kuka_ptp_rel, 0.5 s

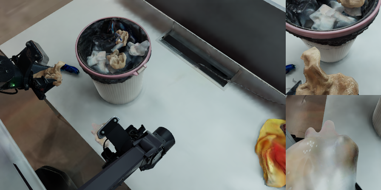R joints 2 111 95 -80 -49 -94, 344 -151 140, -15 73 -66, 99 11 -10, 57. L joints -51 85 89 -51 -36 -33, 327 79 281, 78 -4 -62, -5 -100 1, 48. Camera 269 -379 866, 32 35 -88, 74 -67 0

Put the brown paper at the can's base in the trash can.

R: PTP_REL {A1 0.43, A2 0.58, A3 0.93, A4 -0.91, A5 0.20, A6 -0.87}
R: GRIP(16.5)
L: PTP_REL {A1 -0.94, A2 4.00, A3 8.04, A4 -7.98, A5 -3.77, A6 -6.04}
L: GRIP(2.9)
